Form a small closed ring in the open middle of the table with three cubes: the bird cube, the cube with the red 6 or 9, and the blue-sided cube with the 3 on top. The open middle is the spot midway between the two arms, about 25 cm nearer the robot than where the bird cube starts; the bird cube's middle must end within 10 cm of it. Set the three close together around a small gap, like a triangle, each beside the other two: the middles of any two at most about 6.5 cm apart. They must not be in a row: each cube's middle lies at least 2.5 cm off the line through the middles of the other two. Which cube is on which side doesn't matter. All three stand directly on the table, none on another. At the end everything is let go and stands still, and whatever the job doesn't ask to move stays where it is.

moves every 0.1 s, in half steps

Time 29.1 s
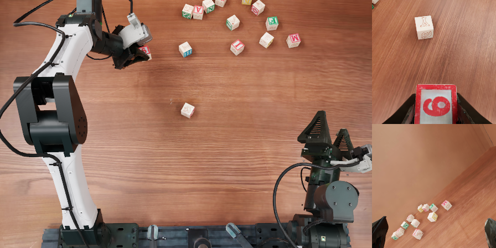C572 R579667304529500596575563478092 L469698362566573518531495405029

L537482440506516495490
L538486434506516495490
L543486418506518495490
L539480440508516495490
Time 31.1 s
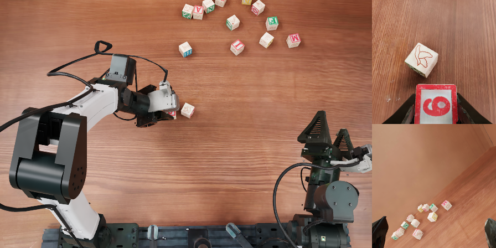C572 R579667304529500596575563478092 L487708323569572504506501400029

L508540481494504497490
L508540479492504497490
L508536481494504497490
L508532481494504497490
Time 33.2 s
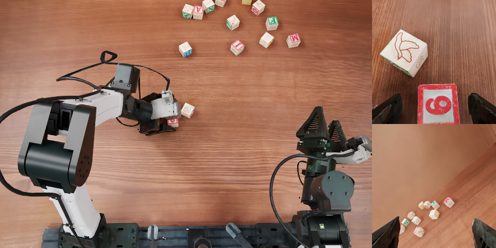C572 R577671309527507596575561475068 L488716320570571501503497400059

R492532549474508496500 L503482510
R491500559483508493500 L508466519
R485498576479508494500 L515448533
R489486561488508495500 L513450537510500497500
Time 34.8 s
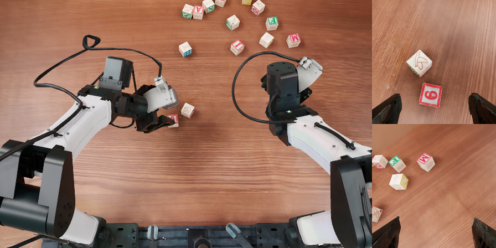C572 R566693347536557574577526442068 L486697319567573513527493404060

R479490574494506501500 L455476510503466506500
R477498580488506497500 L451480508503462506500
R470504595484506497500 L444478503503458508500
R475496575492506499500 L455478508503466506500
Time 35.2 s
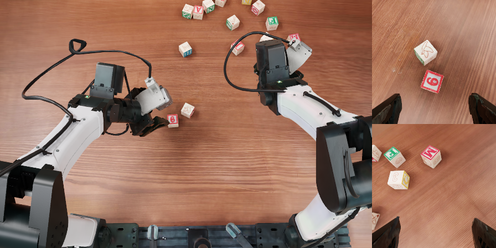C572 R563697357538566565577517438068 L481695317563574521540492408060

R477494576494506499500 L453482508503466506500
R475498583488508497500 L448486507501462506500
R471506597484508495500 L442486503501458508500
R477500576494506497500 L453482508505466506500
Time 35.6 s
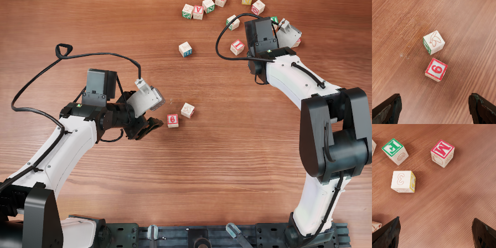C572 R560701367540574554576507435068 L476694316559576528552491415060

R475500577494506499500 L449484509505464506500
R475504579488506497500 L444486505503460506500
R472508591488506497500 L440486503503458508500
R478504564496504498500 L432482502503450508500
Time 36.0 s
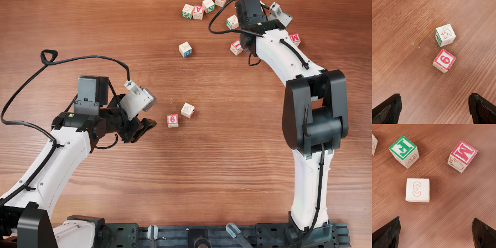C572 R558705377543579544574497433068 L471693315553577535563492423060

R483494540506504499500 L424484499501444508500
R488484523508502499500 L415484496499438510500
R490482519508502499500 L413486494497436510500
R489486517506502499500 L411488492497436510500
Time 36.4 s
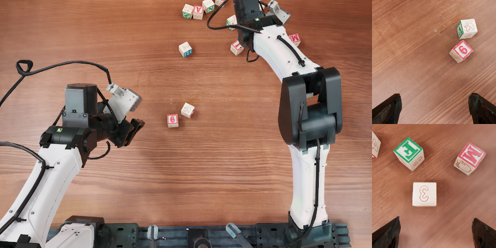C572 R557705379543579544574497433068 L462690313540579545580493441060

R489488515506502499500 L411490490497436510500
R491490513506502497500 L411490490497434510500
R497498506 L411488488499434510500
R502500504 L429492494501450508500
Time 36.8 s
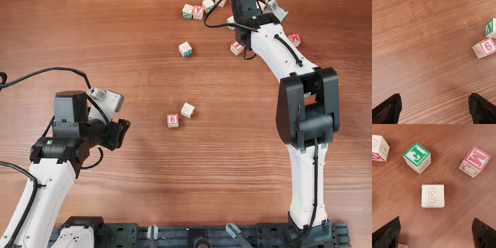C572 R556703381543578546574499432068 L453689311525582552593494464060

R504500502 L431492494501452508500
R504498502 L435494492499456508500
L433492490499454508500
L445490493503464508500
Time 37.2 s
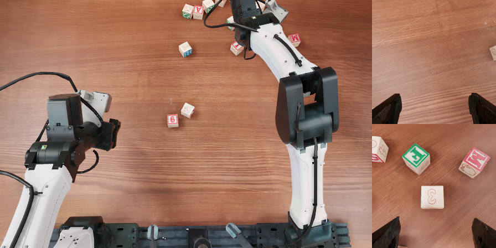C572 R556703381544577546573498432068 L447689309516584553598495479060

L449490495503468508500
L453490494503470508500
L453490494503470508500
L453488496503470508500
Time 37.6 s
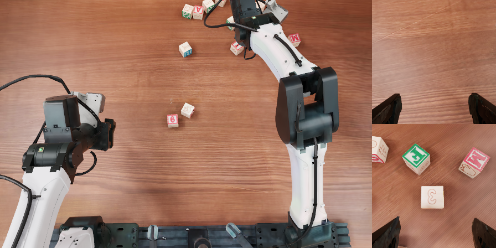C572 R556703381544577546573498432068 L444689308511584553599495488060

L453488496505470508500
L453488496505470508500
L457486496505474508500
L464488497505478508500
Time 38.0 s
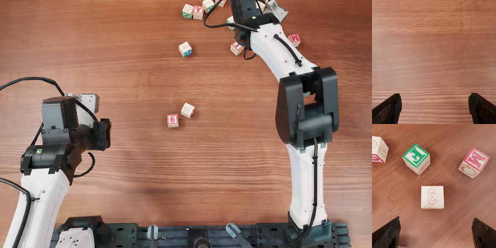C572 R556703381544577546573498432068 L441688307506585552600496495060

L468488499505482508500
L470488501505484508500
L472488501507486505500
L474486500507486505500
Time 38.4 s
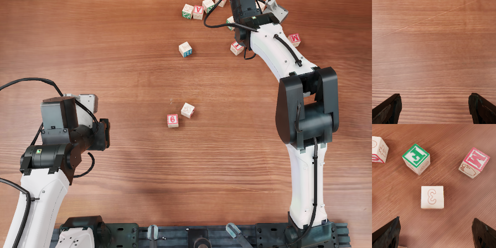C572 R556703381544577546573498432068 L440688307505585553600496497060

L474486500507486505500
L480490502505490506500
L486496501502494504500
L492498501
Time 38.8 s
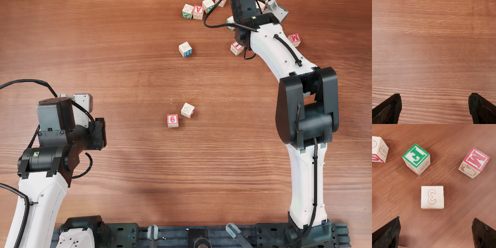C572 R556703381544577546573498432068 L438687307500584554600499502060

hold
hold
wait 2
R507522511500498502500
R512538521500496502500
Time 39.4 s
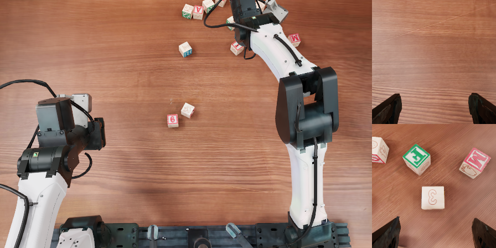C572 R556704382544577547573499432068 L437687307500584554600499502060

R514552525498494500500
R511544515496494500500
R511534513496494500500
R508522517
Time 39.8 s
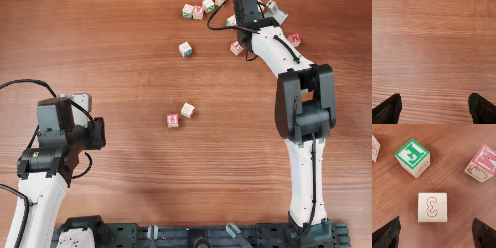C572 R558710384544577546574498433068 L437687307500584555600499502060

R508522519
R510524517
R509524513
R507520513
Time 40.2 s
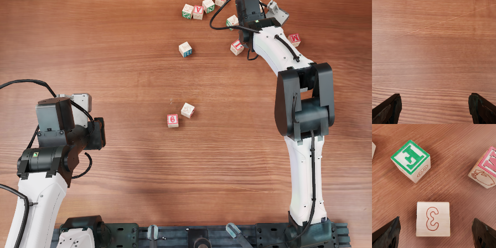C572 R560713386543578546574498433068 L437687307500584555600499502060

R505518514
R505518516
R503516512
R503514508
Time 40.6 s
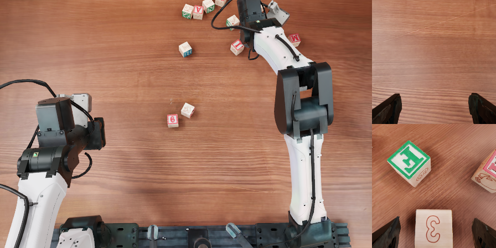C572 R561715387543578546574498433068 L437687307500584555600499502060

R501508506
R499506506
R499506506
R499506506
R500506504
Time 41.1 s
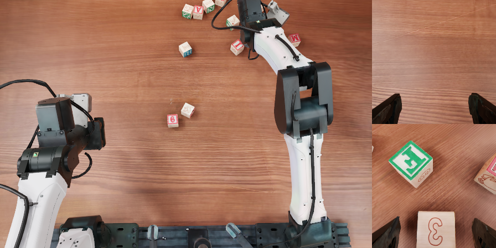C572 R561716388543578546575498434068 L437687307500584555600499502060

R500506502
hold
hold
hold
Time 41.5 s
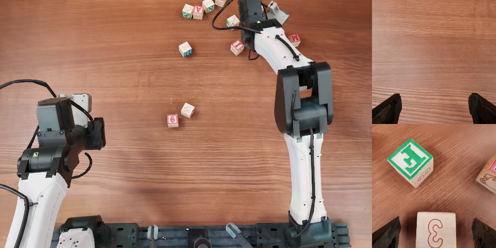C572 R561716388542578546575498434068 L437687307500584555600499502060

hold
hold
R500498500502500500460
R500500500502500500460
R500500498500500500471
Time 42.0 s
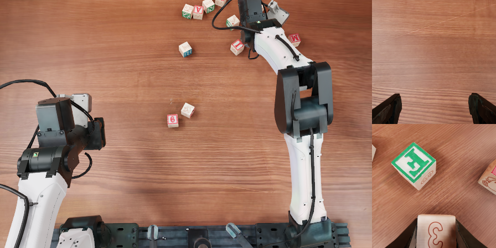C572 R561716389542577548575500434029 L437687307500584555600499502060

R501502494498500500489
R501502494498500500490
R501502494498500500490
R501502494
R501472494
R501442494
R495398494500494500490
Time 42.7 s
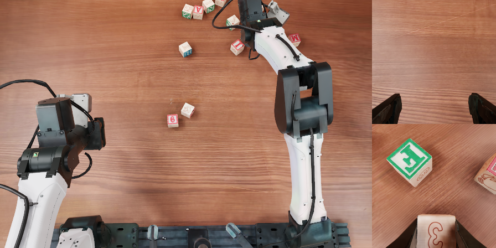C572 R561716386543579544576496435029 L437687307500584555600499502060

R490358497506486501490
R469354491514476503490
R452358478518470504490
R446392457514468503490
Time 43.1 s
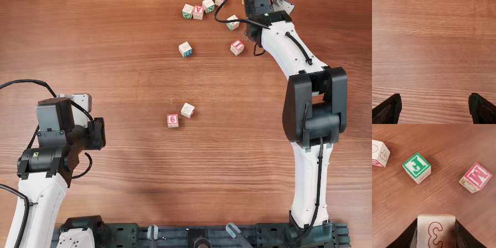C572 R559701383538579549581497442029 L437687307500584555600499502060

R431438442506464501490
R424468435502462502490
R428478432500462502490
R430472434504462502490
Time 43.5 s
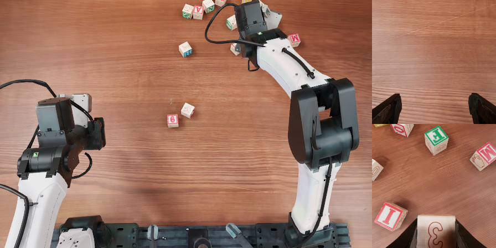C572 R549700372528579554590497457029 L437687307500584555600499502060

R430464436506462501490
R430462436506462501490
R428466436506462503490
R428470434506462503490
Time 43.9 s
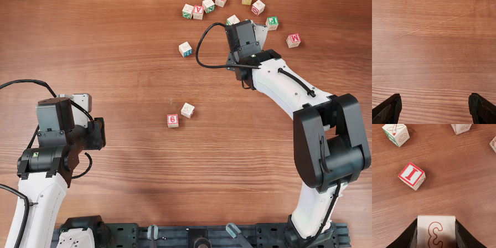C572 R540700361518579559597497475029 L437687307500584555600499502060

R430472434504464504490
R430474434504464504490
R430474434506464503490
R432474434506464503490
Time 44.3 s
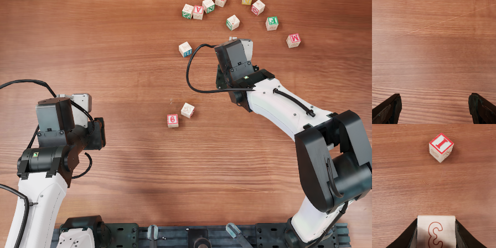C572 R530700350507579561600498492029 L437687307500584555600499502060

R432476432506464503490
R432476432507464505490
R434478432505464506490
R432480432505464506490
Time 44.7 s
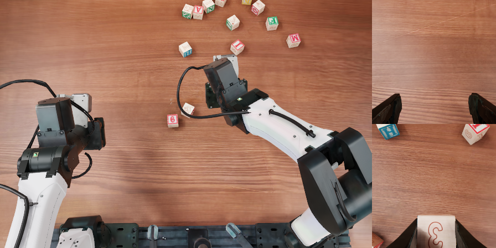C572 R520700339495579561599498510029 L437687307500584555600499502060

R432480432505464506490
R433482430504464504490
R433486430504464504490
R433488430505464506490
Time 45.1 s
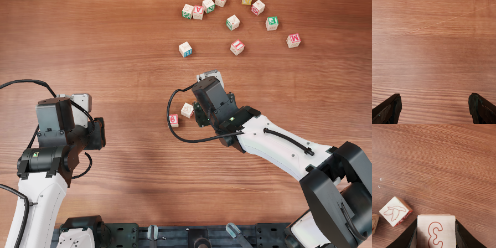C572 R511701328484579559596498528029 L437687307500584555600499502060

R436490431505464506490
R442508435505464506490
R449522444505464506490
R457534448500466504490
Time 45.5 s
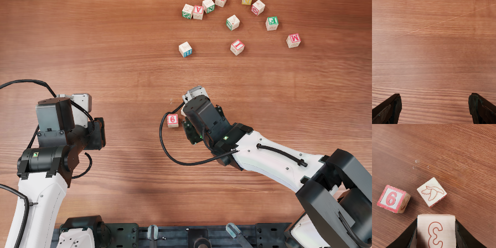C572 R502704320472577557590499544029 L437687307500584555600499502060

R470526460498474502490
R481534472498484500490
R488542481498490500490
R494546480496492498490
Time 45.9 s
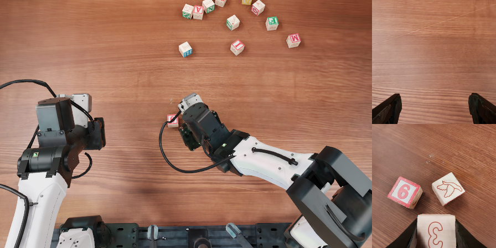C572 R500708317468576556586500550029 L437687307500584555600499502060

R496542480496494496490
R495532484496494498490
R493526487
R495526486
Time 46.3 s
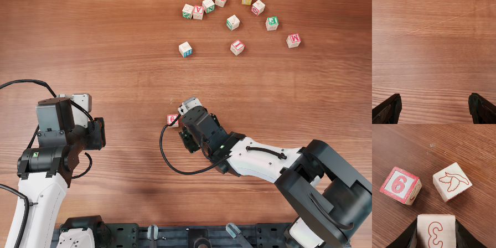C572 R499712317468577555586499551029 L437687307500584555600499502060

R497526486
R497526486
R497522486
R497516486
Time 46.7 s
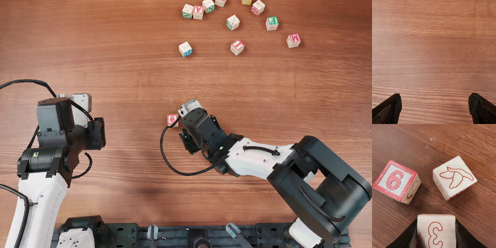C572 R500715317468577555586499551029 L437687307500584555600499502060

R497510486
R495506488
R495506488
R495506488
R495506488
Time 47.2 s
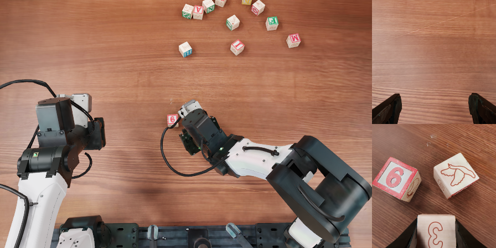C572 R500716316468578554586499552029 L437687307500584555600499502060

R497504492
R498504496
R500502498
R500502498
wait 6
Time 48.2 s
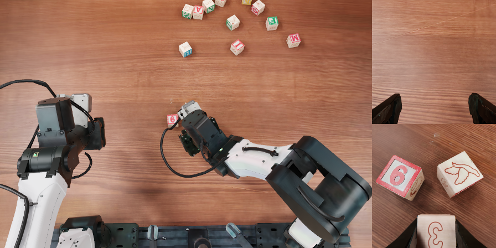C572 R499716316467578554585500552029 L437687307500584555600499502060

R500502498500500500532
R500502498500500500532
R502500500500500500520
R500496504
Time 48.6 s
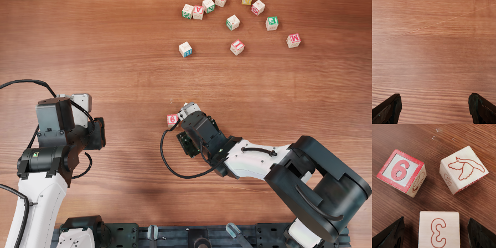C572 R499717315467578553585500553060 L437687307500584555600499502060

R500496504
R500496504
R491468515
R480440526
R475392530505502506500
R469342537513502513500
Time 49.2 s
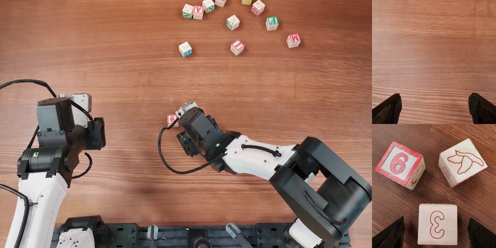C572 R500714313472583548585498553060 L437687307500584555600499502060

R471360535516502517500
R487362515516502517500
R513374485509502509500
R511396487509502509500
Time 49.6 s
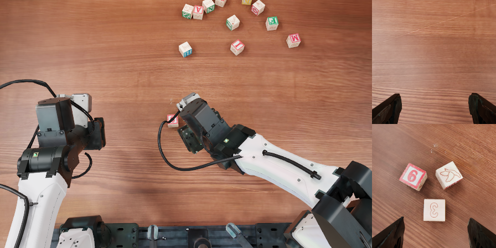C572 R502698312471582549585498553060 L437687307500584555600499502060

R489412509515502515500
R485446515511502509500
R489462511507502507500
R489462513507502507500
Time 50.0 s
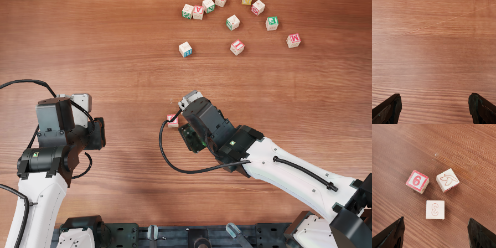C572 R501694312469580551584499554060 L437687307500584555600499502060

R489462513507502507500
R491464511507502507500
R495472509507502505500
R496484504
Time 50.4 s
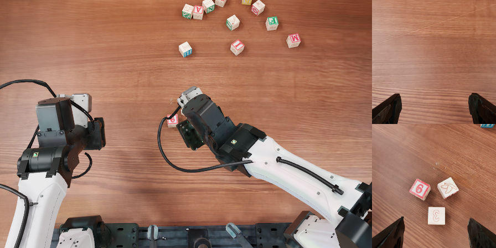C572 R500690313466578553584500554060 L437687307500584555600499502060

R500494502
hold
hold
hold
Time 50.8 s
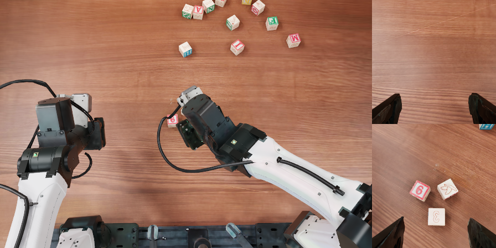C572 R500689314467578554585500553060 L437687307500584555600499502060

hold
hold
hold
hold
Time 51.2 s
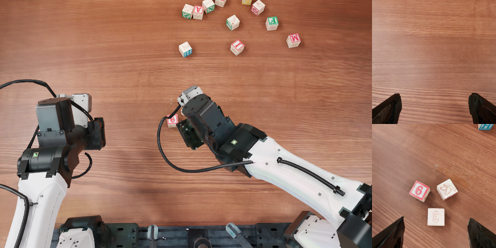C572 R500689314467577554585500553060 L437687307500584555600499502060

hold
hold
hold
hold
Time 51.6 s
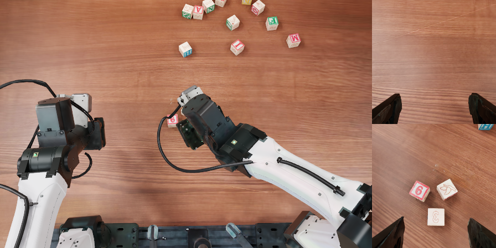C572 R500689314467577554585500553060 L437687307500584555600499502060

hold
hold
hold
hold
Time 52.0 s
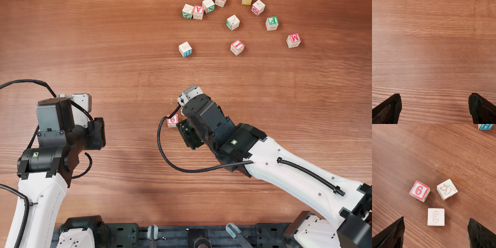C572 R500689314467577554585500553060 L437687307500584555600499502060

done
